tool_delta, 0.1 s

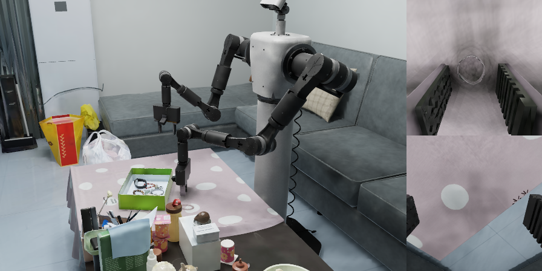R -193 728 2061, -1 100 0, -91 -1 41, 80. L -91 904 1713, 1 100 0, 16 0 99, 34. Camera 916, 0 34 94, 100 0 0

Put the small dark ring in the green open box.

R500500500500500500501 L500500500500500500499
